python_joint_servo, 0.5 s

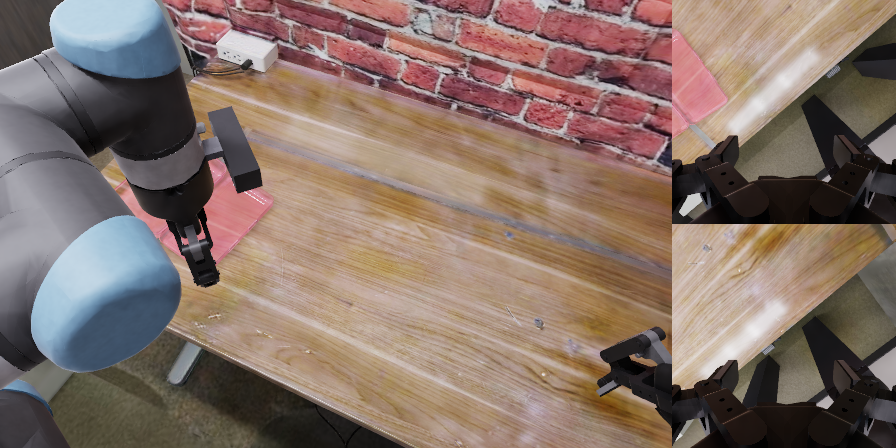R joints -204 -117 117 -89 -89 18, 324 -241 311, -1 3 -100, -66 -75 -1, 85. L joints -204 -116 117 -90 -89 18, 331 251 305, -1 2 -100, -67 -74 -1, 85. Camera 120 -20 793, 52 23 -82, 41 -91 0
right.servo_j([-3.557, -2.041, 2.039, -1.545, -1.551, 0.307])
right.gripper.move(0.085)
left.servo_j([-3.562, -2.023, 2.045, -1.574, -1.557, 0.318])
left.gripper.move(0.085)

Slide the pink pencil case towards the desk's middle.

left.servo_j([-3.294, -1.845, 2.013, -1.761, -1.630, 0.760])
